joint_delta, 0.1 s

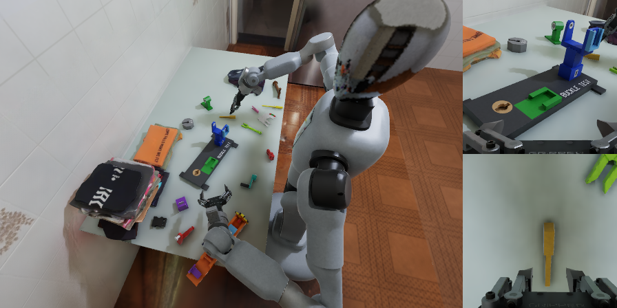R joints 2 19 -65 94 -91 41 -8, 513 -392 66, 39 12 -91, -28 96 1, 37. L joints 101 -40 -41 -113 -37 15 44, 372 169 146, 47 -78 -41, -81 -56 16, 102. Camera 134 540 1041, 21 -53 -82, -93 -38 0

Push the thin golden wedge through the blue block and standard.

R524506431491500459513499
